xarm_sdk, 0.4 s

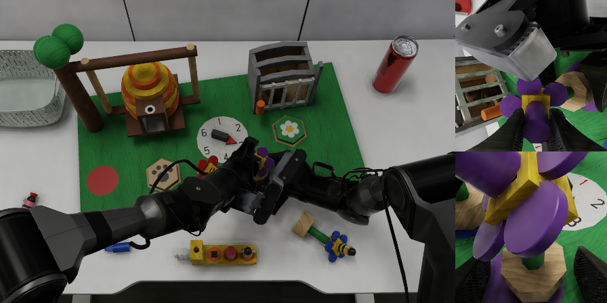R 341 -63 29, 43 79 -43, 88 -48 0, 66. L 319 -49 118, 59 -40 -70, -62 33 -71, 17. Camera -1 -8 889, 41 1 -91, 2 -100 0
right.set_servo_cartesian([341.0, -62.5, 29.2, 179.9, -64.3, 61.4])
right.set_gripper_position(559)
left.set_servo_cartesian([318.7, -48.9, 118.3, -134.8, -3.1, -121.4])
left.set_gripper_position(148)

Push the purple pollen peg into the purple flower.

right.set_servo_cartesian([341.6, -62.6, 28.6, 179.7, -64.1, 61.6])
right.set_gripper_position(206)
left.set_servo_cartesian([322.2, -47.0, 117.6, -134.7, -2.8, -120.6])
left.set_gripper_position(0)
